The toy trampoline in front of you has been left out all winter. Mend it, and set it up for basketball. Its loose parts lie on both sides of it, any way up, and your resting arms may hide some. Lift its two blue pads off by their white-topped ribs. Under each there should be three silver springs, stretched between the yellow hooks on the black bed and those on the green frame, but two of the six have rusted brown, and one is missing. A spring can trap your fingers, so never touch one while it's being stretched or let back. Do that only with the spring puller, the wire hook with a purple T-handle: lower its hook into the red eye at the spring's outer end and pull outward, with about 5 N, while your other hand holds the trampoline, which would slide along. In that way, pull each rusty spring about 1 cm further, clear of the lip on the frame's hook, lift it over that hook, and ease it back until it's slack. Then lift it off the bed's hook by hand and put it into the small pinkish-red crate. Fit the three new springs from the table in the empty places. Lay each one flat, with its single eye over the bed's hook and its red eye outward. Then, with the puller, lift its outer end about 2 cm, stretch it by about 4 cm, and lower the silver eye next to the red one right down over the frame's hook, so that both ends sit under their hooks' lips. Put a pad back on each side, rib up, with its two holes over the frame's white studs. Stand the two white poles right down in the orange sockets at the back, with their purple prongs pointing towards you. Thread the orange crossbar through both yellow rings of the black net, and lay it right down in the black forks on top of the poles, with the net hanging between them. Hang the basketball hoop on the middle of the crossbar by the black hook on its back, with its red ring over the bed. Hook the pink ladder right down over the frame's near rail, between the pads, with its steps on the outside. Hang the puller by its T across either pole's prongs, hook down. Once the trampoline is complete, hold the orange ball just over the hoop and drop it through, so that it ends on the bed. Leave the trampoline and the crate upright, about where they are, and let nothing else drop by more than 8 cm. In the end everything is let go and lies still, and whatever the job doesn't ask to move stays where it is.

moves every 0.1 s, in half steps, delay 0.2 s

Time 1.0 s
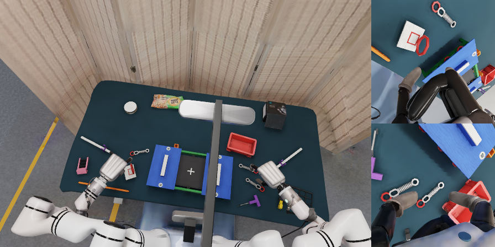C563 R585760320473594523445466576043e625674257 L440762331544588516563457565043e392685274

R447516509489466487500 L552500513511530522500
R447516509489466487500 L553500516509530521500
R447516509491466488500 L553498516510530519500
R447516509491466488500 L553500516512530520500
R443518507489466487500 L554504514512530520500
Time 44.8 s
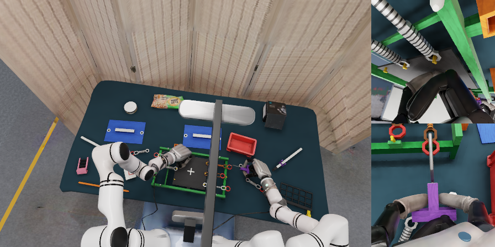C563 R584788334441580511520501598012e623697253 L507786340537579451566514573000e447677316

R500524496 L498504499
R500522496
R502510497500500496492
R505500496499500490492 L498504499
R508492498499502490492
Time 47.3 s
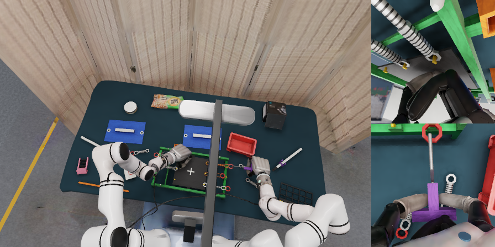C563 R587780333477597505519499598012e621686267 L507786340537579451566514573000e447677316

R516500500 L498504499
R512500500 L498504499
R507500499 L498504499
R504500500 L498504499
L498504499
L498504499
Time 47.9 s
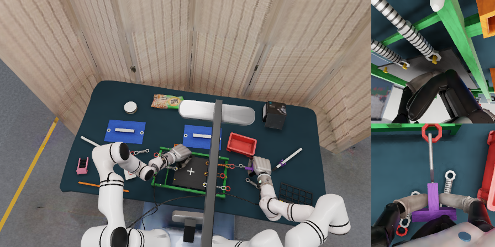C563 R588780333478597505520499598012e621686267 L507786340537579451566514573000e447677316

L498504499
L498504499
R492498502 L498504499
R482498504499500497492 L498504499
R469498503498500496492 L498504499
R463496504 L498504499
R464496507500500500492 L498504499
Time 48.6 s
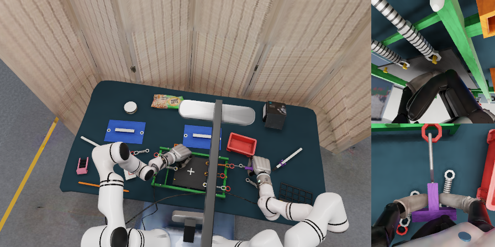C563 R587780333481598504520499598012e620687269 L507786340537579451566514573000e447677316

R464496507499498497492 L498504499
R465502505499498502492 L498504499
R466506504501498507492 L498504499
R477520501502500513492 L498504499
R481528501504498521492 L498504499
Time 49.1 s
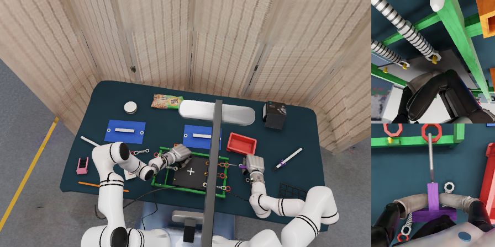C563 R581780334482598504520500598012e617690273 L507786340537579451566514573000e447677316

R486534497502498522492 L498504499
R483534493501496519492 L498504499
R475524495500496516492 L498504499
R473518494499496513492 L498504499
R471512495500496512492 L498504499
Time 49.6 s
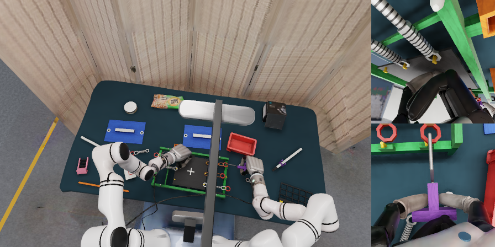C563 R579786336468594508521499598012e618695269 L507786340537579451566514573000e447677316

R471508498501496510492 L498504499
R476496498501498507492 L498504499
R480486498 L498504499
R478476502502498513492 L498504499
R480472503503496520492 L498504499
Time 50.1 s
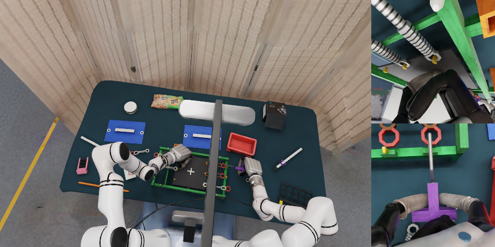C563 R577787335463593508521500598012e619696266 L507786340537579451566514573000e447677316

R480476498503496527492 L498504499
R479476497505496532492 L498504499
R484488496503496520492 L498504499
R486496497502494505492 L498504499
R482498499500496504492 L498504499
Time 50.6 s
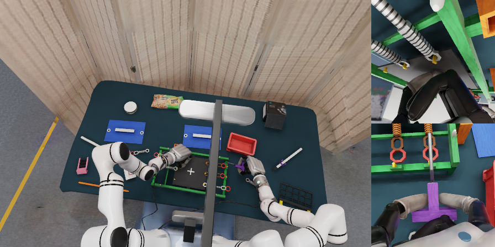C563 R576781335447584512522500598012e622694260 L507786340537579451566514573000e447677316

R482498499 L498504499
R483498497 L498504499
R482498499 L498504499
R487498499 L498504499
R491498500 L498504499
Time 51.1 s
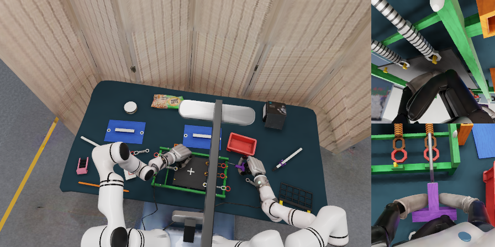C563 R575781335446583511521500598012e623694259 L507786340537579451567514573000e447677316

R494500499 L498504499
L498504499
L498504499
L498504499
L498504499
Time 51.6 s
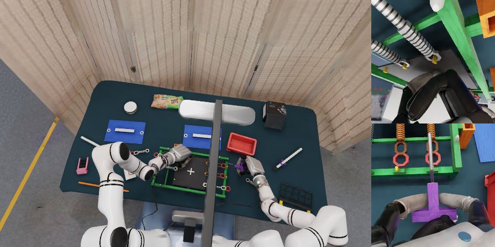C563 R574781335445583511520500598012e623693258 L507786340537579451567514573000e447677316

R508490477498498495492 L498502499
R518480455499498490492
R532480440498500487492 L498500499
R536484436499500486492
R535486435498500487492 L500500500
R533496434496500486492
R533506434497500485492
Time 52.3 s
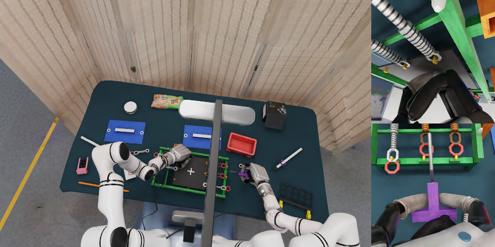C563 R579776319454588508518500598012e626687250 L507786340537579451566514573000e447677316

R532510431499500486492
R522506457499500490492
R520518461498500492492
R524528454499500490492
R523532451498500492492
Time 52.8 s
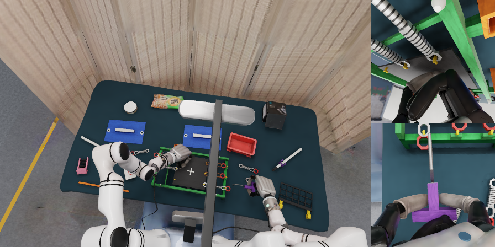C563 R585779306462592507517500599012e627687242 L507786340537579451566514573000e447677316

R511542472498500495492
R509552484
R502540488
R501532494
R499532497
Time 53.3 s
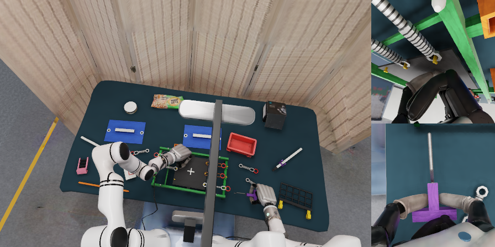C563 R588788301466594506517500599012e626692238 L507786340537579451566514573000e447677316

R500534496
R498526496
R499520497
R499518497
R500516496
